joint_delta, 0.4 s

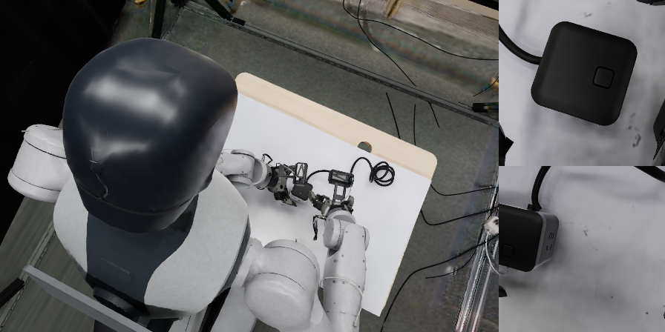R joints -119 -47 95 -116 -46 -1 40, 305 -306 108, 53 25 -81, 25 -96 -13, 121. L joints 60 -91 -19 -63 73 -8 -21, 298 -206 53, 25 -72 -65, -95 -32 -1, 105. Camera -7 -178 1291, 24 11 -96, 44 -90 0

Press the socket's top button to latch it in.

R453514561469528486511500 L513575482321479514396499
